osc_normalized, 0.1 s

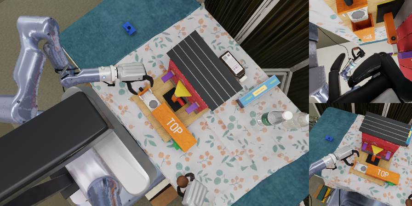R 231 -295 75, -18 63 -75, 97 26 -1, 49, tips -36 60 130, -37 129 137, -33 84 80, -50 84 71, -68 90 65. L 344 117 145, -11 -90 -42, 97 -20 17, 62, tips 47 50 130, 50 131 139, 39 83 80, 54 85 69, 70 91 59. Camera 247 -77 1108, 10 12 -99, 78 -62 0

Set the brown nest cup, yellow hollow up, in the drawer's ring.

[0.017, 0.041, 0.039, 0.086, 0.038, -0.009, 1.00, 0.000, 0.000, 0.000, 0.000, 0.000, 0.000, 0.000, 0.000, 0.000, 0.000, 0.000, 0.000, 0.000, 0.000, 0.000, 0.002, -0.047, 0.058, -0.040, -0.045, -0.021, -0.42, 0.000, 0.000, 0.000, 0.000, 0.000, 0.000, 0.000, 0.000, 0.000, 0.000, 0.000, 0.000, 0.000, 0.000, 0.000]
